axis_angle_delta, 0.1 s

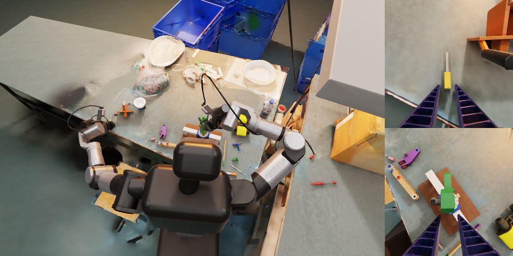R 416 -77 210, 35 36 -86, 71 -70 0, 30. L 490 571 13, 69 6 -73, 9 -100 0, 28. Camera -172 -22 1221, 49 3 -87, 8 -100 1

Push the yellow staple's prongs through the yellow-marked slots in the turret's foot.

right position: 0.0 0.0 0.0; rotation: -0.51 -0.77 0.38 0.1; gripper: 3.1
left gripper: 2.4
